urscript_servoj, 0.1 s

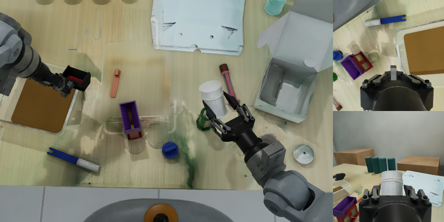R joints -48 18 -29 123 61 10 18, 476 -129 219, 82 51 -25, 51 -86 -9, 57. L joints -58 -55 132 -83 59 -42 -24, 510 264 158, 2 -28 -96, 40 88 -25, 14. Camera 91 -19 1251, 32 1 -95, 3 -100 0
servoj([-0.8389, 0.3075, -0.5041, 2.1410, 1.0583, 0.1770, 0.3222]) # right
rq_move(113) # right
servoj([-1.0178, -0.9543, 2.3062, -1.4524, 1.0282, -0.7293, -0.4220]) # left
rq_move(220) # left

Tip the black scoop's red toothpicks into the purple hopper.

servoj([-0.8572, 0.3356, -0.5340, 2.1501, 0.8947, 0.2186, 0.3348]) # right
rq_move(215) # right
servoj([-1.0389, -1.0049, 2.3463, -1.4730, 0.7979, -0.7415, -0.3154]) # left
rq_move(255) # left
